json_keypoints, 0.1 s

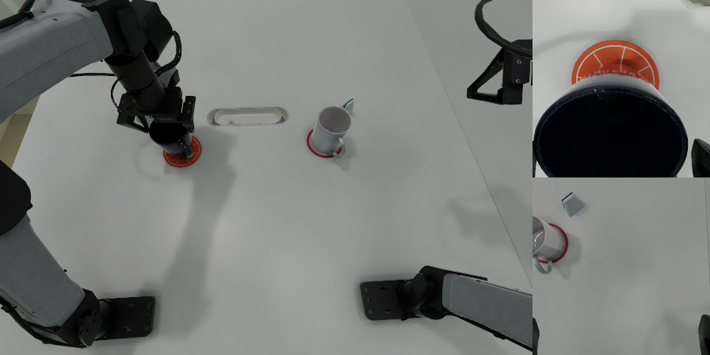R 274 -364 309, 46 -2 -89, -2 -100 1, 98. L 376 186 109, 0 0 -100, -5 -100 0, 98. Camera 50 -5 560, 39 -4 -92, -6 -100 2
{"right": {"points": [218.9, -361.7, 415.5, 275.0, -304.6, 308.3, 272.5, -422.8, 309.2]}, "left": {"points": [375.4, 186.1, 228.5, 372.8, 127.0, 108.5, 378.6, 245.1, 108.5]}}

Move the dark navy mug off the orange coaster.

{"left": {"points": [375.5, 187.2, 221.4, 372.2, 128.0, 101.5, 378.0, 246.1, 101.3]}}
